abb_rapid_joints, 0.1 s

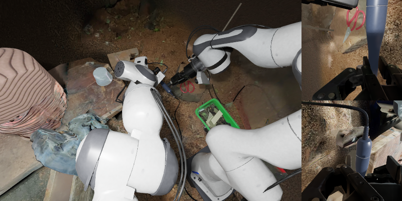R joints -91 26 61 -138 29 133 -53, 449 -343 435, 17 71 -69, -5 70 71, 60. L joints -62 47 24 -90 -84 141 11, 540 -313 406, 5 -64 -77, -6 77 -64, 21. Camera 116 -2 1186, 37 -23 -90, -52 -85 0
T_ROB_R: MoveAbsJ [-91.0,26.5,61.0,-137.9,29.2,133.3,-53.2], vmax, fine, tool0;
T_ROB_R: g_MoveTo 60.0;
T_ROB_L: MoveAbsJ [-62.0,47.5,24.5,-90.0,-83.5,140.5,10.6], vmax, fine, tool0;
T_ROB_L: g_MoveTo 21.2;

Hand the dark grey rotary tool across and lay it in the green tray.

T_ROB_R: MoveAbsJ [-87.0,29.4,59.2,-138.5,29.4,138.7,-51.6], vmax, fine, tool0;
T_ROB_R: g_MoveTo 59.4;
T_ROB_L: MoveAbsJ [-61.8,48.2,24.5,-89.2,-83.5,140.4,10.3], vmax, fine, tool0;
T_ROB_L: g_MoveTo 0.4;
